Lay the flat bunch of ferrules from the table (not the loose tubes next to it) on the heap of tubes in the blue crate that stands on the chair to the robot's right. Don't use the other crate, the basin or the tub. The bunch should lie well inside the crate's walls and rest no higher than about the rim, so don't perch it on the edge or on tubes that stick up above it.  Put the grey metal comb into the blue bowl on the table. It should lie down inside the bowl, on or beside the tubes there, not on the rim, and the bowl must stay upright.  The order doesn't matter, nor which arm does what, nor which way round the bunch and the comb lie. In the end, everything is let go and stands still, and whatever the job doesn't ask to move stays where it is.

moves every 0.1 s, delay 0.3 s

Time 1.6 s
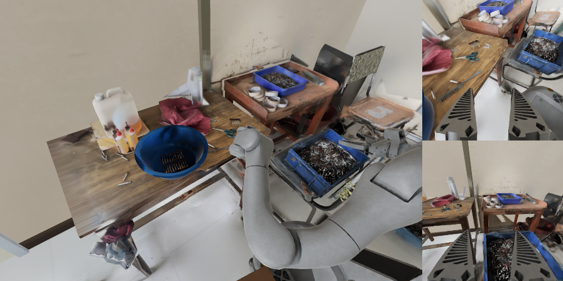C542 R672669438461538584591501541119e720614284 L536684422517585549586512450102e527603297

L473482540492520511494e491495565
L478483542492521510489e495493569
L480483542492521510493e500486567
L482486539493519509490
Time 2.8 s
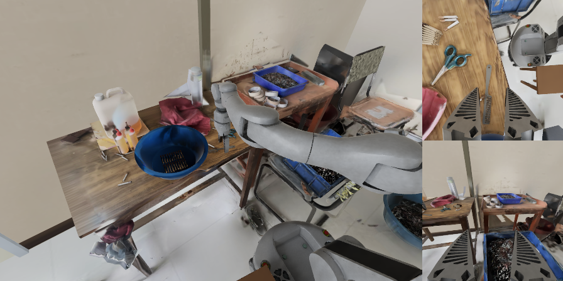C542 R672669438461538584591501541119e720614284 L514691446502600499527498404074e537578366

hold
hold
hold
L498505495500499500468
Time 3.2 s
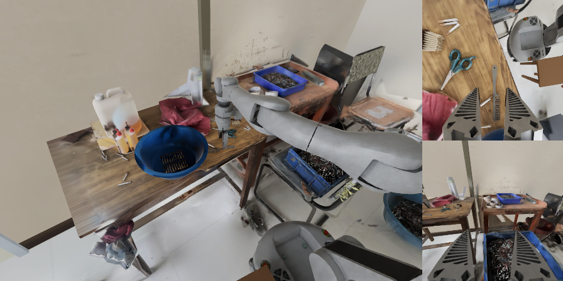C542 R672669438461538584591501541119e720614284 L515689450500600499523499403074e545576374

L496510491500499500468
L495509493500499500485
L496510495
L497512496500499500500
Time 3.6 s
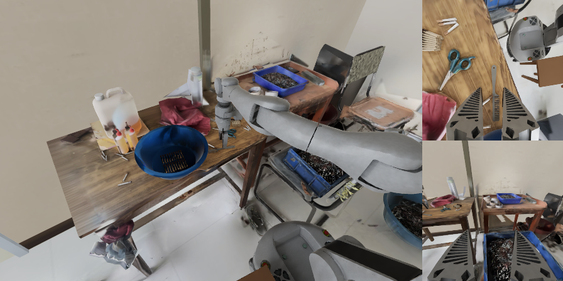C542 R672669438461538584591501541119e720614284 L514691449500600499523499403038e544577374

L497512495e503499502
L498511496e504498504
L500502504
L501503504
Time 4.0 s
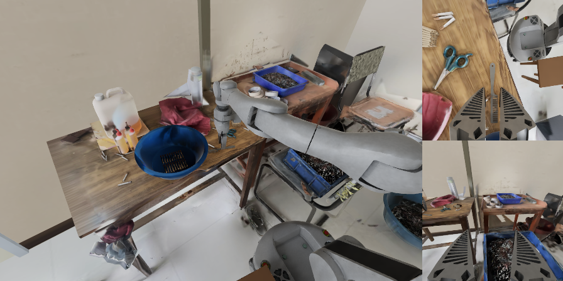C542 R672669438461538584591501541119e720614284 L513696445500600497525498403041e543577373

L500505501501499500500
L501507500
L500508499e507502506
L500507499e508502508
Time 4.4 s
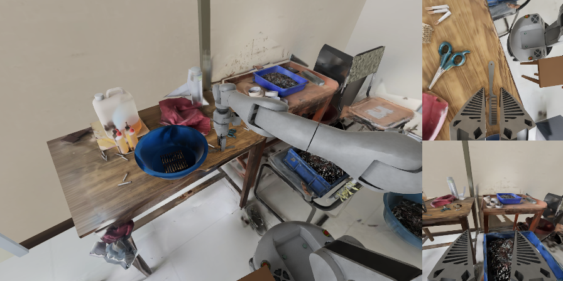C542 R672669438461538584591501541119e720614284 L513696447499600499525499403041e544577374

L499499504
L500500504
L501500502500500500460
L501500502500500500460
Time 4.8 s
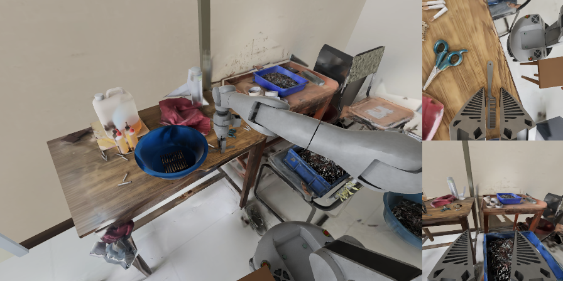C542 R672669438461538584591501541119e720614284 L513698446500600499525499403041e546577375

L501501500500500499476
L501502499500500499482
L501502499500500500482
L501501499500500500482
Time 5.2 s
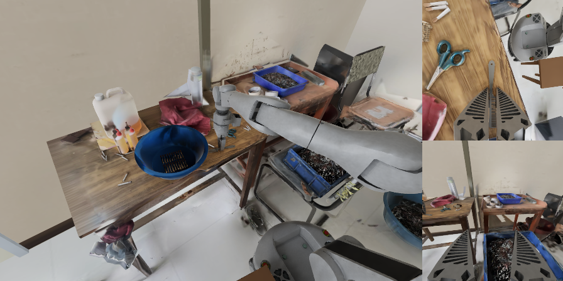C542 R672669438461538584591501541119e720614284 L512698447500600499525499403018e546577375

hold
hold
hold
hold
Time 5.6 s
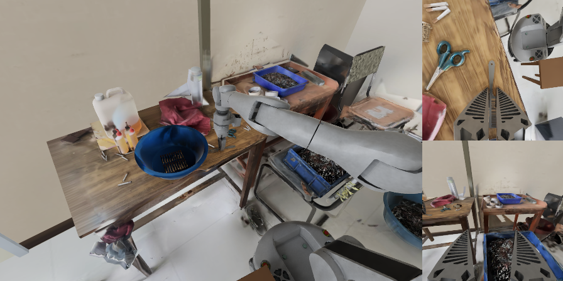C542 R672669438461538584591501541119e720614284 L513698447500600499525499403018e545576374

L506494502501500501490
L512487504502500502490
L518475508505500503490
L521466512507500504490
L523455514508500505490
L524448515509500506490
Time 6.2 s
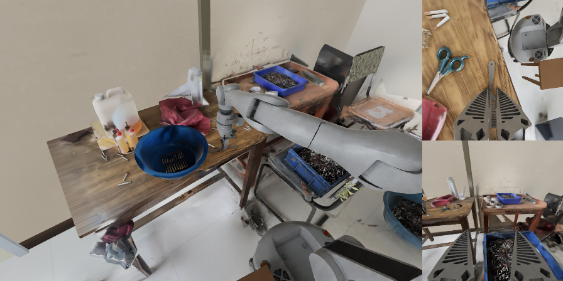C542 R672669438461538584591501541119e720614284 L519695447498600501525502403018e542570371

L514440511510499507490
L503436507510499507490e495459469
L476447498508496504490
L457459492506493501490
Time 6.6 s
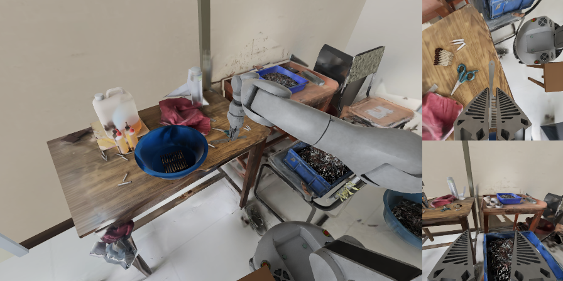C542 R672669438461538584591501541119e720614284 L529677451492599512524513404018e538557362

L443478484504491500490
L439489483504491500490
L438496480504491500490
L438497480504491500490
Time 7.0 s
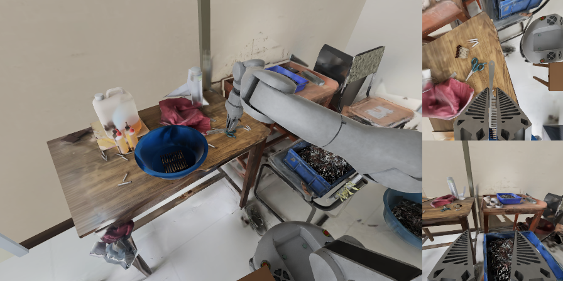C542 R672669438461538584591501541119e720614284 L517662448488597519531522407018e534550351

L437496481504491500490
L437496481504491500490
L437499480503491500490
L438501478502491500490
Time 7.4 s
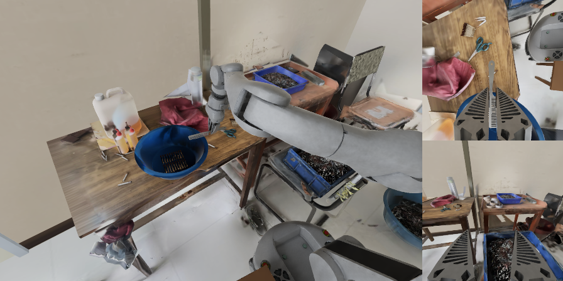C542 R672669438461538584591501541119e720614284 L490661440486596522543526414018e529553343

L439503477502492500490
L440504478502493500490
L452517481501496500490
L465528486
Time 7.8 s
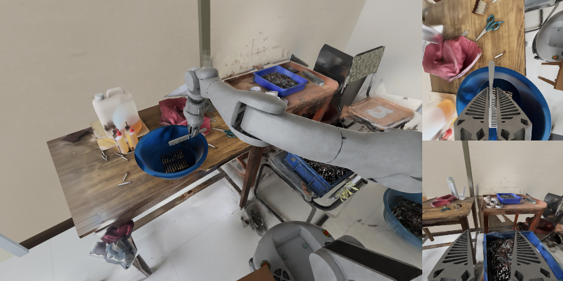C542 R672669438461538584591501541119e720614284 L469661434484596524552529419018e528557342

L481532493
L492530497
L498518500
L499506500
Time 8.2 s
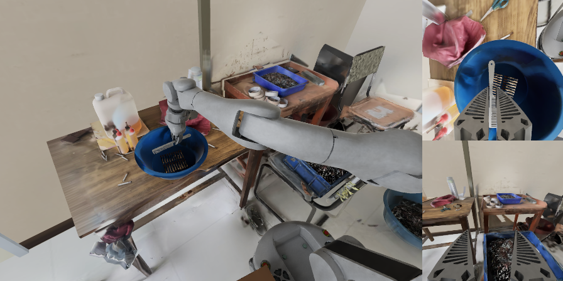C542 R672669438461538584591501541119e720614284 L454669428483595525555530422018e527563346

L499499502
L499498502
L499498502
L499498502
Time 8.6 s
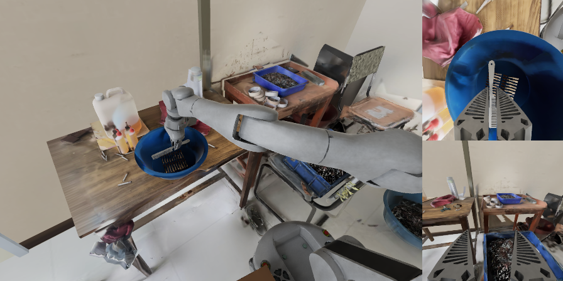C542 R672669438461538584591501541119e720614284 L454674427483596524554530422018e527566348

L499499502
L499499501
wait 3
L500511498
L501522496
L502530494
L502533492
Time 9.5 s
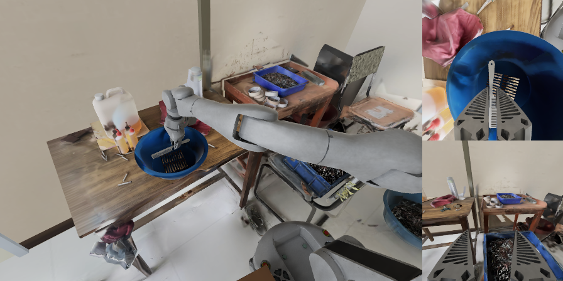C542 R672669438461538584591501541119e720614284 L454676428483595525554531422018e527568349

L501531493
L501528494
L500522497
L501517499
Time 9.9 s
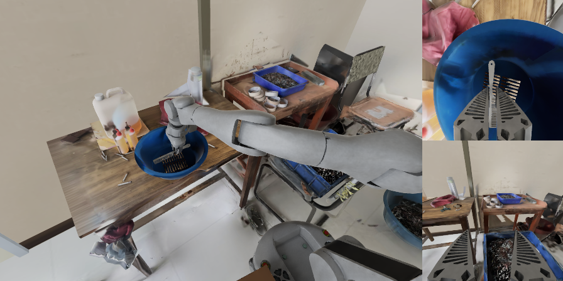C542 R672669438461538584591501541119e720614284 L454687426483595525554530422018e527572350

L501509499
L501504499
hold
hold
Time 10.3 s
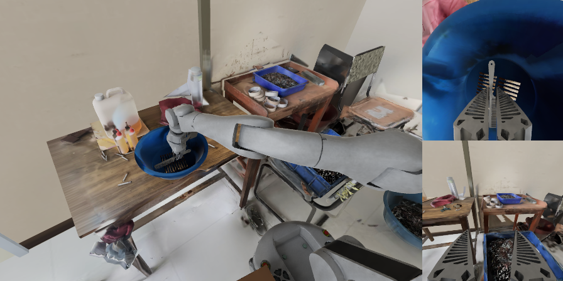C542 R672669438461538584591501541119e720614284 L454692426483595524554530422018e527575351

L500500500500500500520
L500500500500500500520
L500500500500500500519
L500500500500500500505
hold
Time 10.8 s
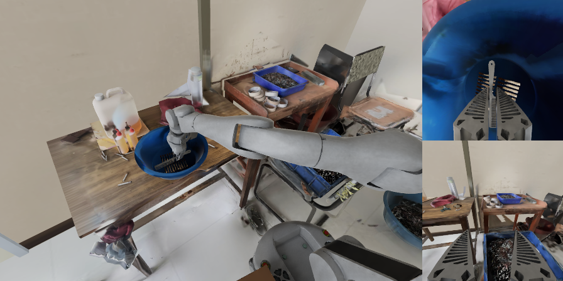C542 R672669438461538584591501541119e720614284 L454692426483595525554530422033e527575351

hold
hold
hold
hold
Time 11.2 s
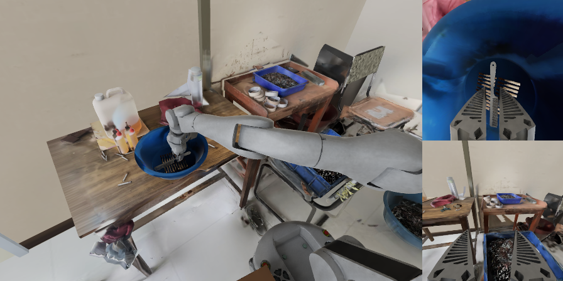C542 R672669438461538584591501541119e719614284 L454692426483595525554530422036e527574350

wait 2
R507496504500501500500 L501487499
R515493508501503500500 L502473498
R521489511501504500500 L500455495500500502500
R525487513502505501500 L500444495501500503500
R528485516502506501500 L506434501503499504500
R531483518502507501500e505508505 L512429505505499505500
R532482518502506500500e509509507 L528441520507497501500e498480465
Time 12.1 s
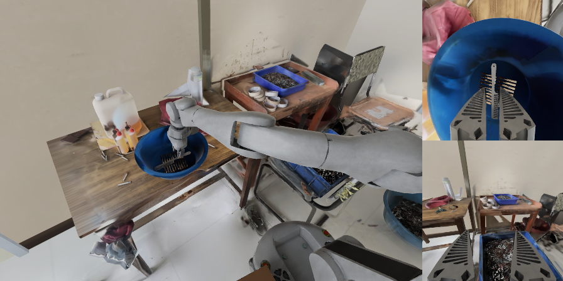C542 R680666442466537586593500537119e719616284 L456679425482595524553530421036e525566342

R531483517502506500500 L541457531508494498500e500489481
R531483517502506500500 L549483535509490492514
R533483518502507501500e508514510 L553495539511487488514
R532483518502507501500e513513511 L552501541511486487519
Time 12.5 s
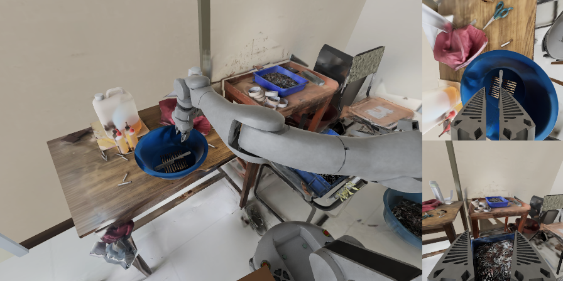C542 R695659449474534590596500527119e720620287 L470656434480592533558538428039e525557331

R531483518502506500500 L553506540510487487513
R531483518502506500500 L552511540509487487519
R531482518503506500500 L551516540509487487513e498520515
R532482518503506501500e515515517 L549523540510487487518e497528515
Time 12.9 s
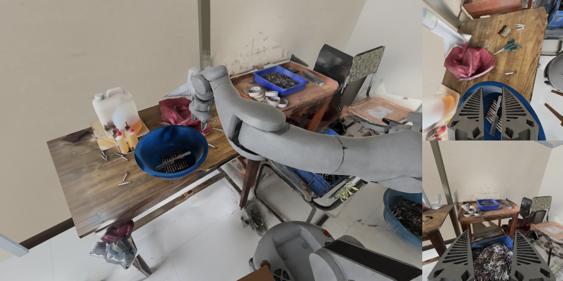C542 R708652456483532593598500518119e723625291 L492654453490588546577536448061e525559333

R533483518502507501500e518514519 L549538535508487486513
R531484518502506500500 L546541536508487486519
R530484518502506500500 L545538540509487486514
R530485517502506500500 L543541540510487486514
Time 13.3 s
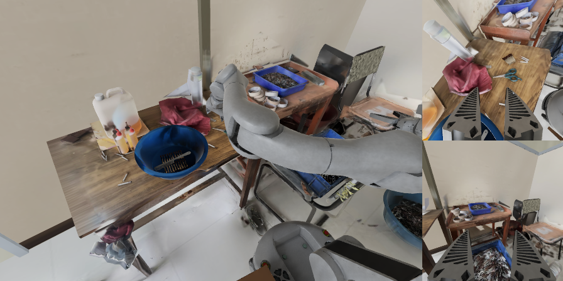C542 R721646462491529595600500510119e726631297 L509658469496582558590528467080e524565339

R528485517502505500500 L543541541510487486508e505546521
R524487514502504501500e516508519 L539538536509489488505e507545520
R520489512501504501500e515504516 L537541528506491489500
R515491510501503500500 L529531523505493491500
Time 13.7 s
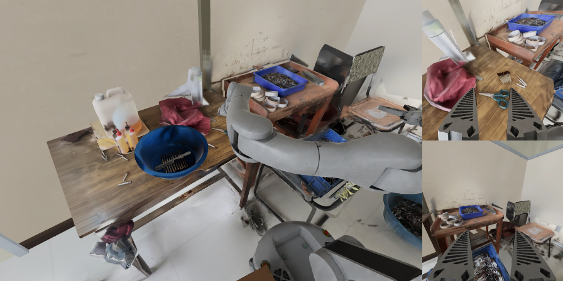C542 R733640468498527596600499502119e731637304 L525668488499571570599513488097e526578347

R511493508501502499500 L523519521505494493500
R507496504 L513512510503497496500
R503498502 L506506503
hold
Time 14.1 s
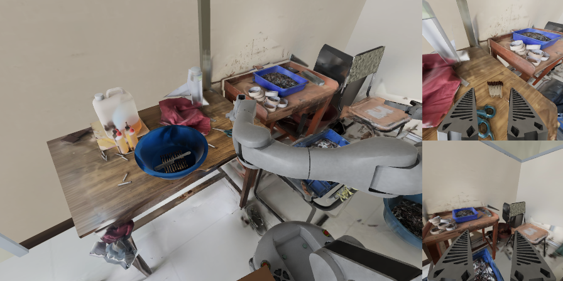C542 R739637472503526597600499497119e735639309 L537679498499565576600501500098e528589353

hold
hold
hold
hold
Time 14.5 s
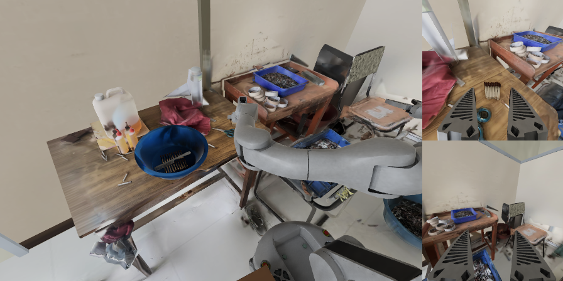C542 R740636472503525597600499497119e736639310 L538681499500564577600499501098e530592355

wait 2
L500506505498500500490
L499512511497500500490
L500517514497500501493
L501517514497500501500
L502511509
L502509507498500500500
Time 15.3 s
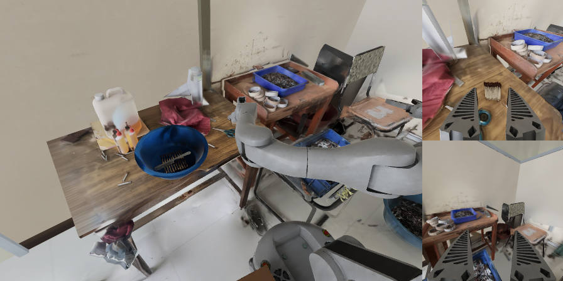C542 R740636472503525597600499497119e736640310 L537685502499566575600499501087e532593359

L500511506497500500500
L500511505
L500507504
L500506503
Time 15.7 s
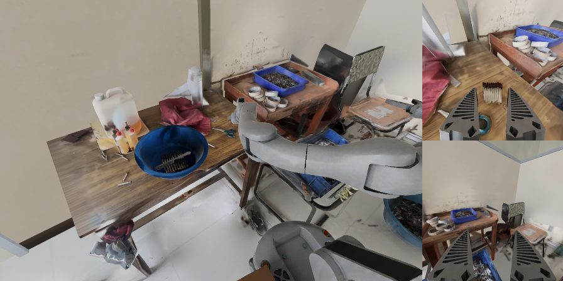C542 R740636472503525597600499497119e736640310 L538690505500569573600499502087e536594364

L500506503
L501507502
L501506500
L500506500
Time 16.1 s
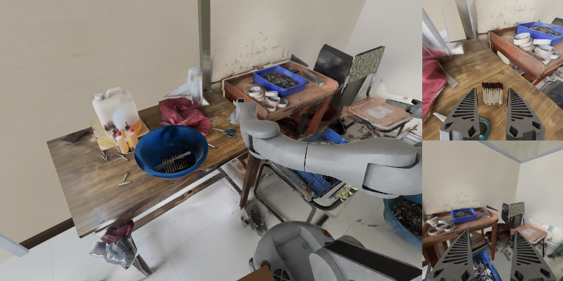C542 R740636472503525597600499497119e736640310 L538693507499569572600499502087e539595367

L499506500
L500506501
L501505500499500500460
L501503499499500500460
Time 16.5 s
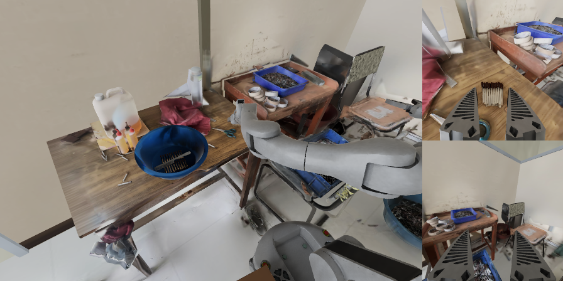C542 R740636472503525597600499497119e736640310 L538694507500569572600499502087e540595368

L500502499499500500460
L500502499499500500460
L500501499499501500460
L500501498500501500460
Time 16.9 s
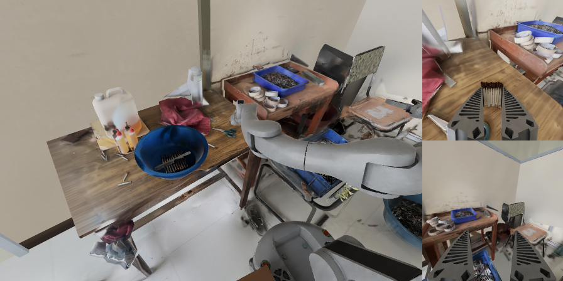C542 R740636472503525597600499497119e736640310 L538695508499569572600499502052e541595369

L500501498e499503498
hold
L498502499
L498501499
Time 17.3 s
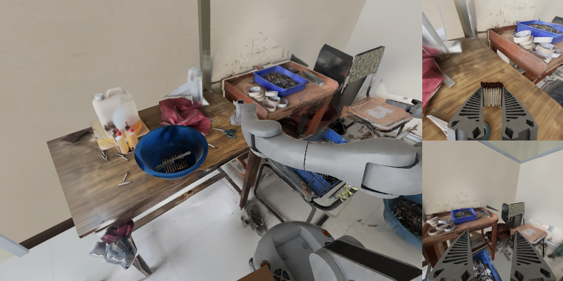C542 R740636472503525597600499497119e736640310 L538695508500569572600499501052e541595369

hold
hold
hold
L500489497
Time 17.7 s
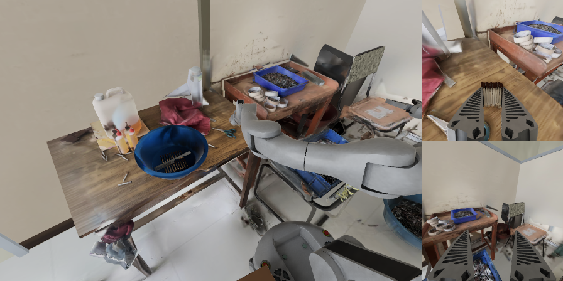C542 R740636472503525597600499497119e736640310 L538695508500569572600499501052e540595368

L501478493
L506462490502499500490
L511452489503499500490
L532464485504499500490
L550476483505498501490
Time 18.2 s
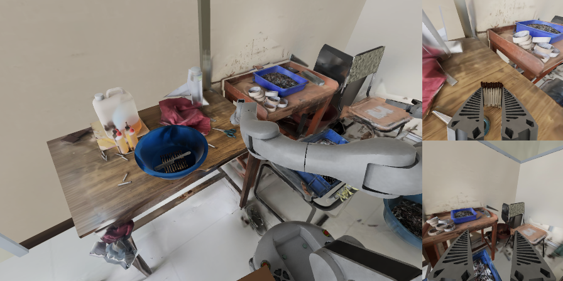C542 R740636472503525597600499497119e736640310 L540687504500569572600499501052e536594363

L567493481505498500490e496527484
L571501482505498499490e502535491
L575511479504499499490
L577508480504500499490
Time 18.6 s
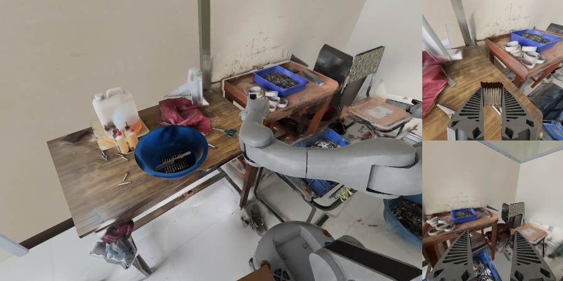C542 R740636472503525597600499497119e736640310 L555677498496564576600501504052e532596357

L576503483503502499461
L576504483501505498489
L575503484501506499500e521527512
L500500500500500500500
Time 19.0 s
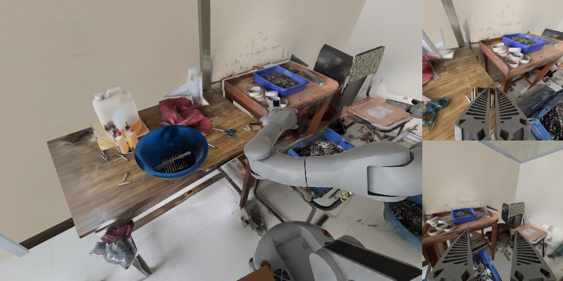C542 R740636472503525597600499497119e736640310 L587681489496561579600500504000e536608357

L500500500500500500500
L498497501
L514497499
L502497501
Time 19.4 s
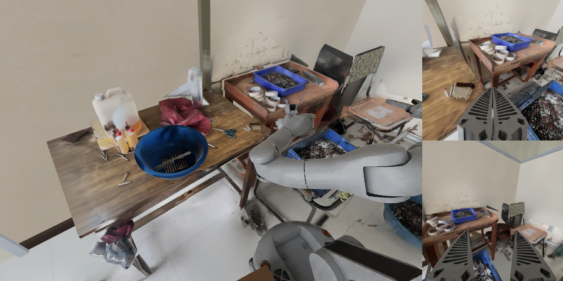C542 R740636472503525597600499497119e736640310 L593682488497561579600501503000e539613359

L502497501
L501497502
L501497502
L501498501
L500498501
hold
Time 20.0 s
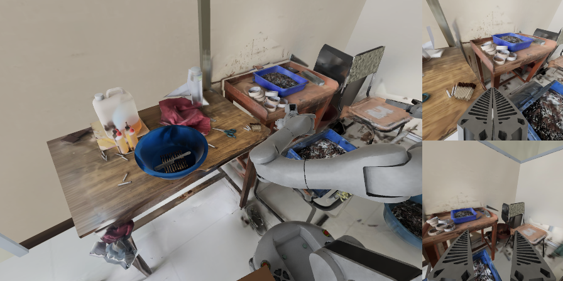C542 R740636472503525597600499497119e736640310 L596681487498561580600501502000e538613359

hold
L488498500500501500540
L476497500499501500540
L462497500498502500540
L458497499497502499540
L452497498497502500540
L453497498498502500540e485487479
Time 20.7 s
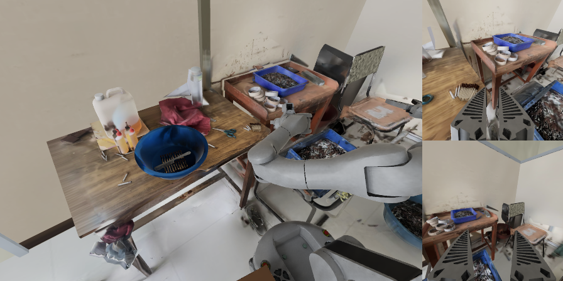C542 R740636472503525597600499497119e736640310 L588680487501562579600500499050e534609355

L459498499498501500526e489491482
L466503496498501500513
L482504496
L490500499
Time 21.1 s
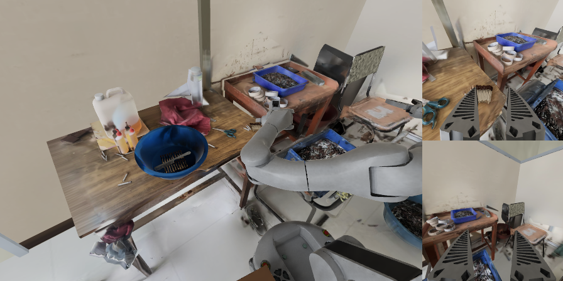C542 R740636472503525597600499497119e736640310 L573678488503563578600499497095e530604350

L497499500
L498500500
L498500500
L498500500
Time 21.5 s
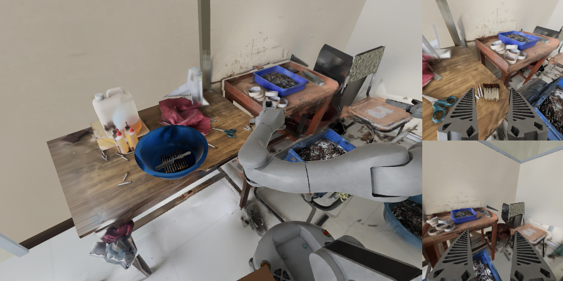C542 R740636472503525597600499497119e736640310 L569679487504564577600499496098e528603347

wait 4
L500506506498500500490
L500512512497499500490
L504517515497499500493
L505519514497500500500
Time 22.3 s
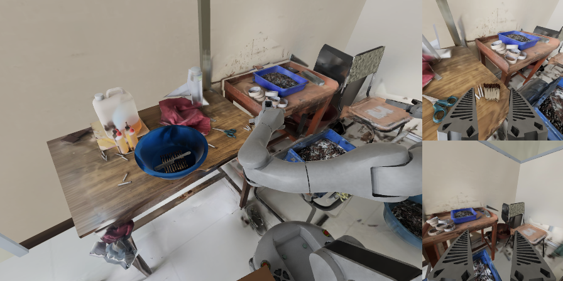C542 R740636472503525597600499497119e736640310 L568680488503564576600499496094e529603349

L505513509
L504510507498500499500
L503512506
L504512505498500500500
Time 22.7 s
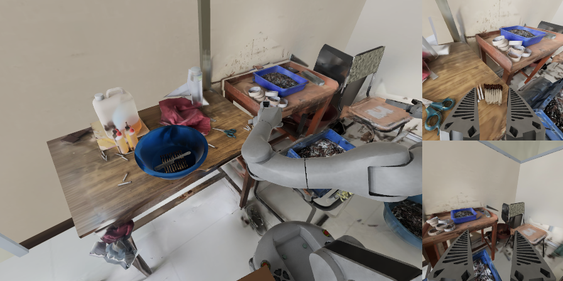C542 R740636472503525597600499497119e736640310 L568686493502567574600499497087e532604354

L504510504
L504508504
L503508502
L503507502
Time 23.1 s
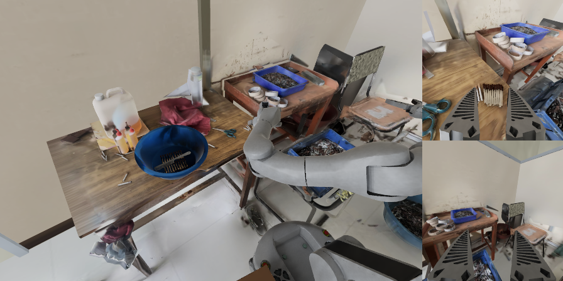C542 R740636472503525597600499497119e736640310 L568690495502569573600499498087e534605357

L503506501
L504506501
L504508501
L504508501
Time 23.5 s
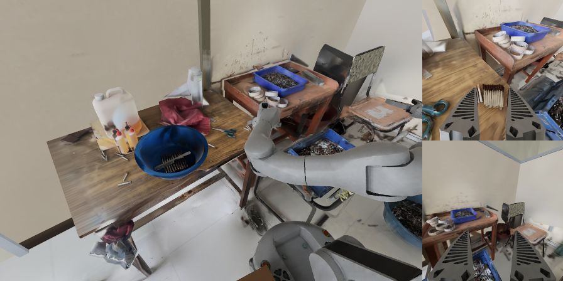C542 R740636472503525597600499497119e736640310 L568691496502569573600499498087e535606359

L504506499499500499460
L504504499499500499460
L504504498499500499460
L504503498499500499460
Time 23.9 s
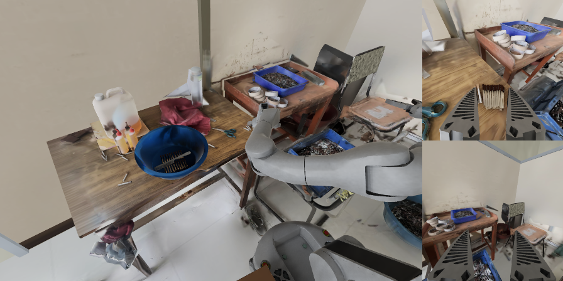C542 R740636472503525597600499497119e736640310 L568693497502569573600499498069e536606359

L504503498500500500460
L503503499500500500460
L502503499
L500502499
